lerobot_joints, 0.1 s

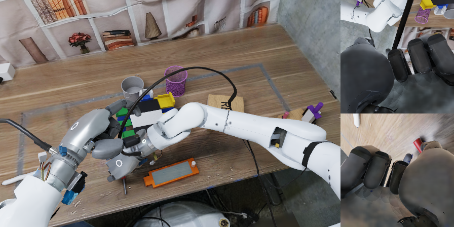R joints -10 -24 -68 -89 -80 47 6, 406 155 27, 31 11 -95, 5 -99 -10, 24, tips -34 -152 227, -29 -182 226, -10 -145 131, 11 -149 125, 27 -153 115. L joints 119 70 -50 -152 -22 8 2, 364 71 372, 8 -86 -50, 99 2 12, 35, tips -30 143 236, -29 186 235, -4 146 139, 19 148 135, 33 153 123. Camera 48 86 875, 53 -15 -83, -27 -96 0
{"right_j1.pos": -10.3, "right_j2.pos": -24.0, "right_j3.pos": -68.3, "right_j4.pos": -88.8, "right_j5.pos": -79.6, "right_j6.pos": 46.5, "right_j7.pos": 6.3, "right_grip.pos": 26, "right_thumb_x.pos": -33.9, "right_thumb_y.pos": -152.0, "right_thumb_z.pos": 226.7, "right_index_x.pos": -29.3, "right_index_y.pos": -181.5, "right_index_z.pos": 226.4, "right_middle_x.pos": -9.7, "right_middle_y.pos": -144.7, "right_middle_z.pos": 131.2, "right_ring_x.pos": 10.7, "right_ring_y.pos": -148.9, "right_ring_z.pos": 125.2, "right_little_x.pos": 27.2, "right_little_y.pos": -152.8, "right_little_z.pos": 114.6, "left_j1.pos": 119.3, "left_j2.pos": 69.6, "left_j3.pos": -49.6, "left_j4.pos": -152.2, "left_j5.pos": -22.0, "left_j6.pos": 7.9, "left_j7.pos": 1.7, "left_grip.pos": 37, "left_thumb_x.pos": -29.7, "left_thumb_y.pos": 143.0, "left_thumb_z.pos": 235.6, "left_index_x.pos": -28.9, "left_index_y.pos": 185.6, "left_index_z.pos": 235.4, "left_middle_x.pos": -3.8, "left_middle_y.pos": 145.9, "left_middle_z.pos": 139.3, "left_ring_x.pos": 18.6, "left_ring_y.pos": 147.9, "left_ring_z.pos": 135.2, "left_little_x.pos": 32.7, "left_little_y.pos": 152.7, "left_little_z.pos": 122.8}

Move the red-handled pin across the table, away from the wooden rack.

{"right_j1.pos": -10.3, "right_j2.pos": -24.0, "right_j3.pos": -68.3, "right_j4.pos": -88.8, "right_j5.pos": -79.6, "right_j6.pos": 46.5, "right_j7.pos": 6.3, "right_grip.pos": 27, "right_thumb_x.pos": -33.9, "right_thumb_y.pos": -152.0, "right_thumb_z.pos": 226.7, "right_index_x.pos": -29.1, "right_index_y.pos": -180.7, "right_index_z.pos": 226.1, "right_middle_x.pos": -9.7, "right_middle_y.pos": -144.7, "right_middle_z.pos": 131.2, "right_ring_x.pos": 10.7, "right_ring_y.pos": -148.9, "right_ring_z.pos": 125.2, "right_little_x.pos": 27.2, "right_little_y.pos": -152.8, "right_little_z.pos": 114.6, "left_j1.pos": 119.2, "left_j2.pos": 71.9, "left_j3.pos": -51.6, "left_j4.pos": -149.9, "left_j5.pos": -15.2, "left_j6.pos": 8.4, "left_j7.pos": -1.3, "left_grip.pos": 39, "left_thumb_x.pos": -29.4, "left_thumb_y.pos": 143.6, "left_thumb_z.pos": 235.5, "left_index_x.pos": -28.9, "left_index_y.pos": 185.6, "left_index_z.pos": 235.4, "left_middle_x.pos": -3.8, "left_middle_y.pos": 145.9, "left_middle_z.pos": 139.3, "left_ring_x.pos": 18.6, "left_ring_y.pos": 147.8, "left_ring_z.pos": 135.2, "left_little_x.pos": 32.7, "left_little_y.pos": 152.7, "left_little_z.pos": 122.8}
